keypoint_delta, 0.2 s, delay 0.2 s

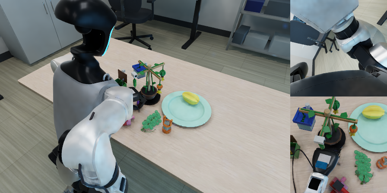R -151 586 231, -83 35 44, 50 82 28, 95, tips -40 25 131, -44 135 125, -59 42 53. L -36 686 654, 35 93 -9, 90 -31 30, 0, tips 22 79 115, 20 85 115, 54 44 49. Camera 694, 0 68 73, 100 0 0

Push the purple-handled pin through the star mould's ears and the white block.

R500500500500500500500500500 L503496498495502502503499504t500501500i500500500
